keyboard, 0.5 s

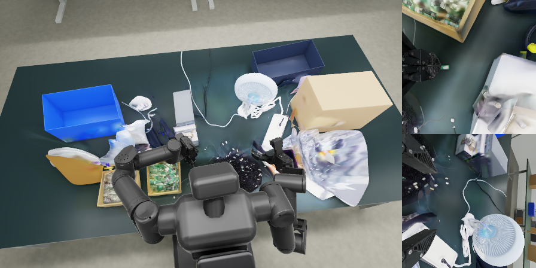R 302 1135 512, -33 59 74, 92 2 40, 108. L -84 1331 476, 5 100 -7, 84 0 54, 2. Camera 1351, -2 89 45, 100 2 0

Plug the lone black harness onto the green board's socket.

L> d1 r2 s1 x2
